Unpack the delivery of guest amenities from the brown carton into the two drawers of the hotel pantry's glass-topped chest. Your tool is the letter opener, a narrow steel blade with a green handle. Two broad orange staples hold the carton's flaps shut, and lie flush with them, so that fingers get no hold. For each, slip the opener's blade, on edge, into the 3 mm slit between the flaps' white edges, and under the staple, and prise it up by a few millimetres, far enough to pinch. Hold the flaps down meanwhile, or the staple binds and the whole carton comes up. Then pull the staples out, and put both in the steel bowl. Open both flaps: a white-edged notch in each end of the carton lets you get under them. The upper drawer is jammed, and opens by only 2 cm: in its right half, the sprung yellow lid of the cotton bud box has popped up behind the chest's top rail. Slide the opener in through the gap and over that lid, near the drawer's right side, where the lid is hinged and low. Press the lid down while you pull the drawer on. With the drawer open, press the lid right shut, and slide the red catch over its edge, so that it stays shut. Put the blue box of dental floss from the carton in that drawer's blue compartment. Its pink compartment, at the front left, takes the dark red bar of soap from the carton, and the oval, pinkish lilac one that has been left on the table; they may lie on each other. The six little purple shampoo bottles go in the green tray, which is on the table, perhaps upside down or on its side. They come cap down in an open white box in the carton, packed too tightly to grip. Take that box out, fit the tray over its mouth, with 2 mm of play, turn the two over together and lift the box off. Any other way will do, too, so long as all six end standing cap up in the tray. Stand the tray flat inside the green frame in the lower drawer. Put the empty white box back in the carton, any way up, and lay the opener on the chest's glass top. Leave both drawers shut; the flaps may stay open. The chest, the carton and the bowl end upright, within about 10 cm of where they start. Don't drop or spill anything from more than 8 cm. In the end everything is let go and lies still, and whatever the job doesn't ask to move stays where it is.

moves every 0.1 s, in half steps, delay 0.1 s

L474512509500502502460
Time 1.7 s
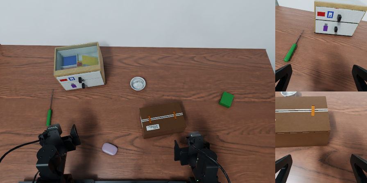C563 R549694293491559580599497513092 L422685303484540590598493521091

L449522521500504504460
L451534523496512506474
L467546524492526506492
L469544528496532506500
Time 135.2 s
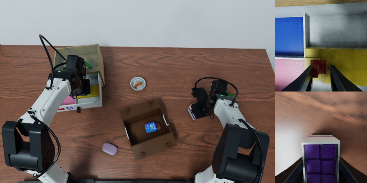C563 R569708333490595528594500534044 L433689349487594530599510513027

L504484500
L504486502
L504486502
L504486504
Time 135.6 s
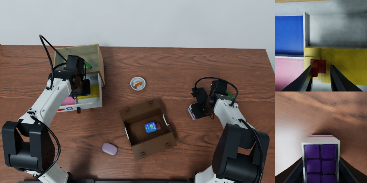C563 R569708333490595528594500534044 L434689348487595530599509514027

L502486504
L502486504
L502488504
L502490506
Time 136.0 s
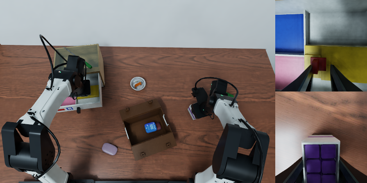C563 R569708333490595528594500534044 L434689348486595529599510514027

L502492504
L500494504
L500494504
L500496504
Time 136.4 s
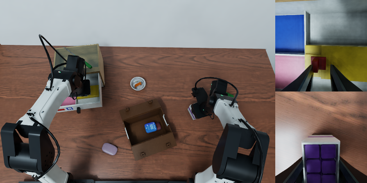C563 R569708333490595528594500534044 L434688347486594530599510514027

L500500504
L500500504
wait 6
R500502498498500500533 L500500502500500500540
R500502500498500500533 L500500502500500500540
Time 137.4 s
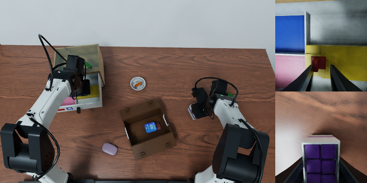C563 R569708333490596528594500533046 L434687348487594531599509514037

R500502500500500500526 L494502498498498502519
R496488504 L488500499
R496486504 L488500499
R496486504 L490500499
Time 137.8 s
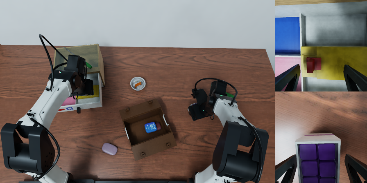C563 R570710332491596525594500533075 L436687348489594531599508513066

R496458504 L492466500
R496430504 L492432504
R501396512 L512410507504508502500
R508372530512502497500 L532410502506518502500
R530394540508514498500 L553446483502530500500
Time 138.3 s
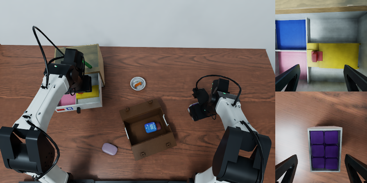C563 R569702329490597522594503533075 L436678347489595529599508512066

R550428543504526498500 L575470476504540500500
R552462535500528498500 L565486476502536498500
R554490529492532498500 L564504468498538498500
R558502527486536501500 L568520462494542498500
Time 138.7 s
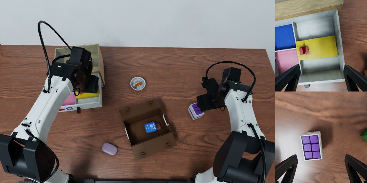C563 R575691334493597525597501523075 L446672344493594533600508496066

R554500527490532501500 L562522465494538500500
R558500529490534499500 L566518464496540498500
R560498529490536499500 L570518464496542498500
R554500527492532498500 L562516467496536498500
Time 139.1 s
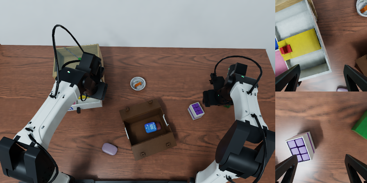C563 R582692336495598519600503508075 L455673340499595532598508479066

R557502525490536499500 L566518464496538498500
R562502527488538499500 L568520462496542498500
R556502527490534499500 L560518465496538498500
R558506527490534499500 L564518462496540496500
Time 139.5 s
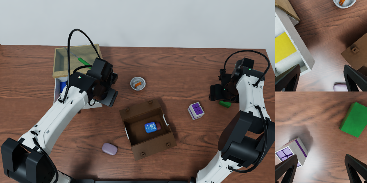C563 R590692340498599514600504491075 L466675335505595530592507461066

R562504527490538499500 L570518460496542496500
R556504527492532498500 L562518465496538498500
R559508525490536499500 L566518462496538498500
R561510525488538499500 L568522460496540498500
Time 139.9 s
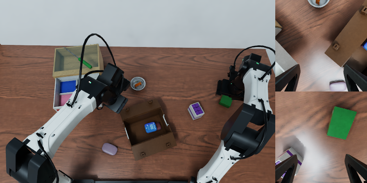C563 R600693344499600508596503472075 L478676329513595527581506442066

R555512525490532497500 L560524465496536498500
R547532519492528496500 L562530463494540498500
R539548516492524496500 L568534460492542500500
R531546512494520498500 L562536463490538503500
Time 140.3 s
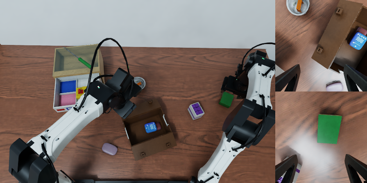C563 R608695347500600503590501457075 L488676324520595526569505428066

R522532507494514498500 L566538464490540503500
R516512507498508498500 L572534468492542500500
R513500509 L569522474496538498500
R510502507 L571520474496538496500
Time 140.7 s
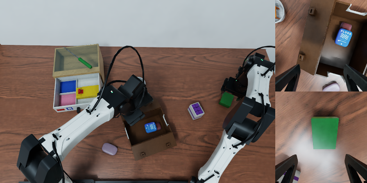C563 R610700348500600501588500452075 L497681317522596518554503416066

R508504504 L569518478498536496500
R508506504 L569520478498536496500
R508506502 L553518483496528496500
R506506500 L542524490496522498500
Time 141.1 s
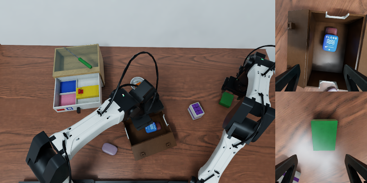C563 R610700349501600501587500451075 L506682313526596513540502408066

L534528494498516498500
L530532494498514498500
L524534491496512498500
L517538489494512500500
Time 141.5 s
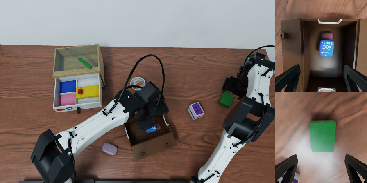C563 R611700349501600501587499451075 L510684312528595513534502406066

L515542487492512502500
L511548483492512504500
L511548483492510504500
L507546484492510504500
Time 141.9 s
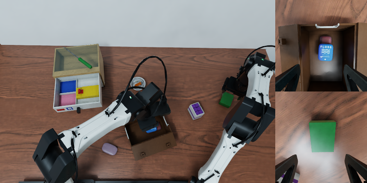C563 R611700349501600501587499451075 L513685312530595512531503405066

L503542486492508504500
L501540486492506506500
L501536488492506506500
L501536488492506504500
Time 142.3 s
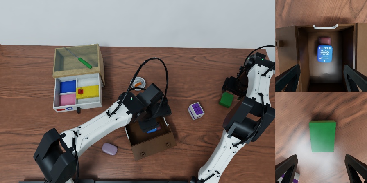C563 R611700349501600501587499451075 L514686312530595512529503404066

L499534490492504504500
L499528490492504504500
L500516492496504502500
L500508494
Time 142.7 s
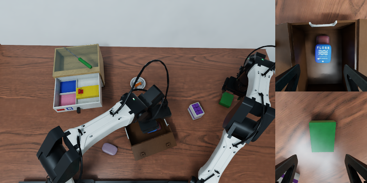C563 R611700349501600501587499451075 L514690311528595509528501404066

hold
hold
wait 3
R502514498 L506510502
R506528496500498500500 L510522503
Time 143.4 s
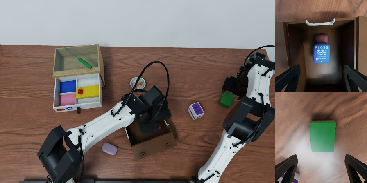C563 R611700349501600501587499451075 L514691310529595508527500404066

R504548492 L508538502
R499562486 L502552498496496504500
R495566486494498502500 L496560496496496504500
R495568486494496502500 L494560496496496504500
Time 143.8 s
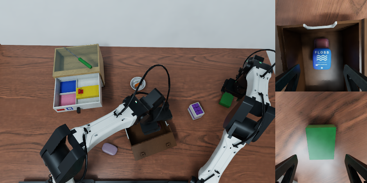C563 R612706349502600502587499450075 L516696311530595509526501403066

R493564488494496502500 L492556496496496504500
R491556486494496502500 L494550498496496504500
R493544488 L494540498
R493528488 L496534500
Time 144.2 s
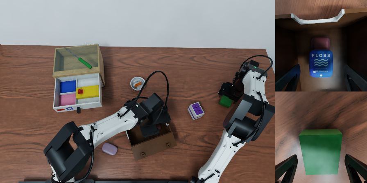C563 R612714349502600502587499450075 L515704310529595508526501403066

R493520488 L496530500
R493516488 L498528502
R493516490 L496522500
R493514490 L498520502
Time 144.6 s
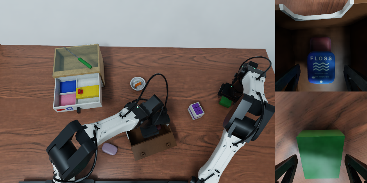C563 R612715349502600501587499450075 L515707310529595508526500403066

R493514490 L498522502
R496510492 L498524502
R498504496 L496522500
L494520502498494502500
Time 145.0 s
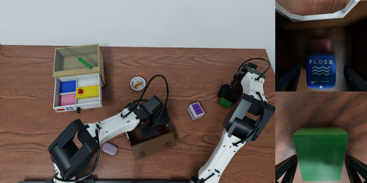C563 R612717348501600500587499451075 L516709310530595508525500403066

L492516502498494502500
L492514502498494504500
L492512502498494504500
L492512504498494504500
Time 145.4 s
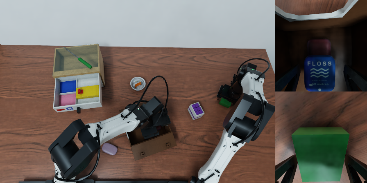C563 R612717348501600500588499452075 L516710310530595508525500403066

L492510504498494504500
L494508504
L496504504
L498498504
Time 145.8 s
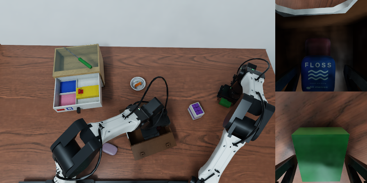C563 R612717348501600500588499452075 L516712310529596507526499404066

L500494504
L500494504
L500494502
L500494502
L500494502
L500494502
L502494502
L502494502
R500498502500500500460 L502494502502502498460
R500498500500500500460 L502494502502502498460
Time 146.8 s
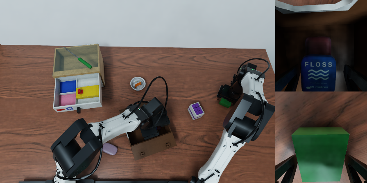C563 R612717348501600500588499452065 L515712310528596507527500404056

R500498502500500500460 L502494502500502498460
R500498502500500500460 L502494502500502498460
R500498502500500500460 L504494502500502498460
R500498500502502500460 L504494502500502498460
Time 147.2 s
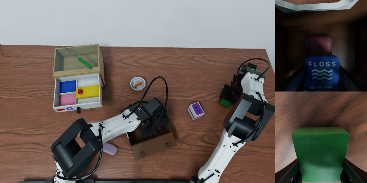C563 R612717348501600500588499452051 L515712310527596508527500404043

R498464500502500500490 L504474502
R494432498502498500490 L504452502
R471410488506484494490 L508426504
R455392488515468487490 L515404509506500492490
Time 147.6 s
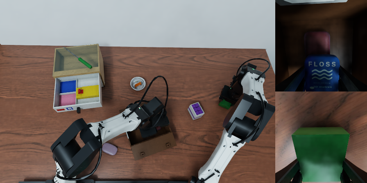C563 R610716345499600496588499452051 L514711309524597505527498404043

R437394477517458485490 L517396509507500490490
R431412478517454485490 L517400509507500490490
R445444477509462489490 L512424505506500492490
R446458471505464490490 L505422510504498492490
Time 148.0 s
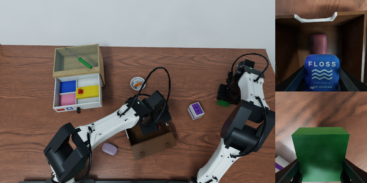C563 R600702341505600504595496469051 L514697309526596506527499404043

R446458471507462490490 L495414510504494494490
R446454473509464489490 L495410514506492492490
R449446477511464489490 L473424525508482492490
R449450475511464487490 L450444533506474492490
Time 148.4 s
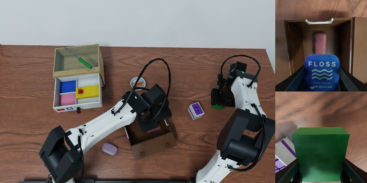C563 R591697336508599507599493486051 L513687310526596507528499404043

R446454473509464489490 L432460538502466496490
R444454473509464489490 L420474534500462498490
R444454473509464489490 L413488529498462502490
R446458473509464489490 L415496525496462502490
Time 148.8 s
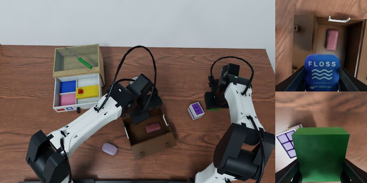C563 R582691332511599512599489504051 L503679317528595514543500410043

R446462473509464489490 L415496527498462502490
R444466471509464487490 L413496525498462502490
R446470473509464489490 L415496525498462502490
R461498482508474492490 L413496525498462502490
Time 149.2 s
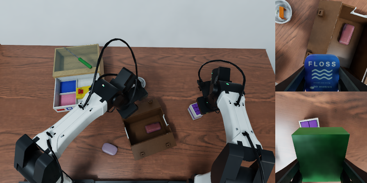C563 R573687327512598517597484520051 L492677322525595518557500418043

R477526491506482494490 L413496525496462502490
R488546493502486494490 L415498523496464502490
R494544498500490496490 L417496523498462502490
R500538506500494498490 L415496523498462502490
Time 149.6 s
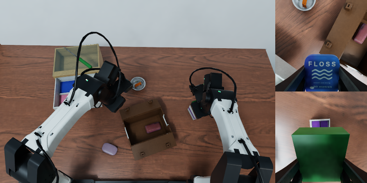C563 R568690326514597522593480531051 L477675328521595522573500431043

R503536510 L417496521498462502490
R502532502 L415496523498462502490
R500522496 L415494525498462502490
R500512496 L419490526498464502490
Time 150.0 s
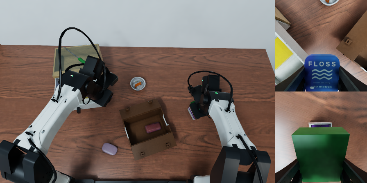C563 R568694327514596524592479532051 L466674333517595525583500444043

R500510498 L420486530500464500490
R498510498 L422482538502462500490
R498510498 L422486538502464500490
R498508496 L422492538500462502490
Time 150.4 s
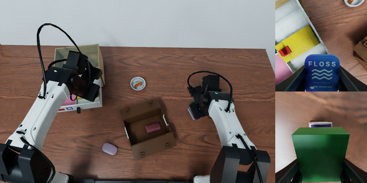C563 R568694327514596524592479532051 L452672337513596527592499460043

R500506498 L420498538498462502490
L422498538496462502490
L420498538498462500490
L418498541498462500490
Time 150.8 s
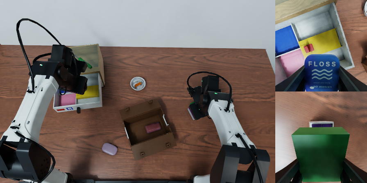C563 R568695327514596523592479533051 L438669343507595529598499480043

L420500538498462500490
L418506539498462502490
L416514539496462502490
L420520534496462502490
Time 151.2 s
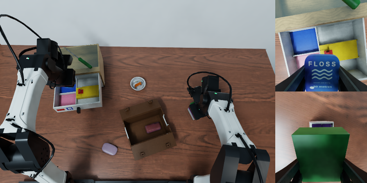C563 R568695327514596523592479533051 L427667348502595531600499496043

L445550525496472500490
L471574518498482500490
L486578509496490500490
L492590494490492501490
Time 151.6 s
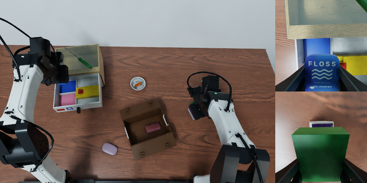C563 R568695327514596523592479533051 L418672354498594533600499510043

L490588501492494500490
L492574496492494500490
L492568500490494501490
L490562509492494500490
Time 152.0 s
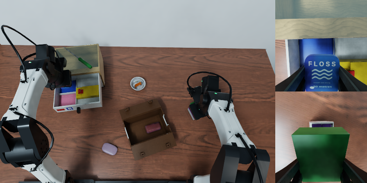C563 R568695327514596523592479533051 L417681355498595532599499510043

L490560509492494500490
L490560505490494501490
L490554505492494500490
L490550505492494500490
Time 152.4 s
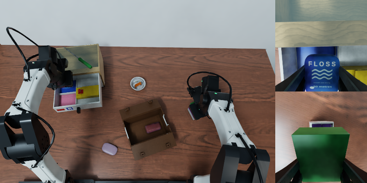C563 R568695327514596523592479533051 L417685357498595532599499510043

L492546500492494500490
L492546496492494500490
L492546496494494500490
L494550494492494500490
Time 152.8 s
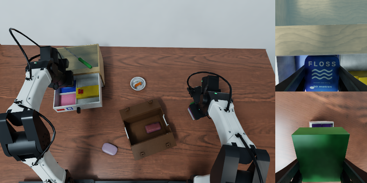C563 R568695327514596523592479533051 L416688359498595532599499510043

L494552492492494500490
L494546492492494500490
L493540490492494500490
L494536492492494500490
